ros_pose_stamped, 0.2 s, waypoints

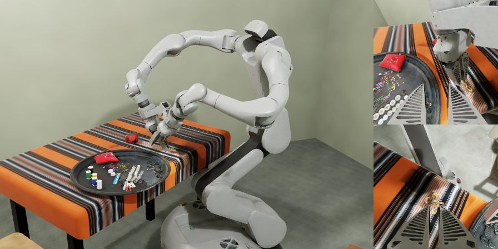R 432 -84 31, -37 18 -91, 45 89 -1, 22. L 500 -4 105, 20 -64 -74, -96 -30 0, 54. Camera 985 1677 826, -33 -88 -34, -94 35 0
right_pose: {position: {x: 0.4322, y: -0.0836, z: 0.0307}, orientation: {x: -0.229, y: -0.950, z: -0.045, w: 0.207}}
right_gripper: {position: 0.0215}
left_pose: {position: {x: 0.5000, y: -0.0044, z: 0.1050}, orientation: {x: 0.751, y: -0.553, z: 0.289, w: 0.215}}
left_gripper: {position: 0.0535}

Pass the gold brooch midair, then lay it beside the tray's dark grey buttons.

right_pose: {position: {x: 0.4421, y: -0.0853, z: 0.0572}, orientation: {x: -0.310, y: -0.928, z: -0.064, w: 0.197}}
right_gripper: {position: 0.0186}
left_gripper: {position: 0.0528}
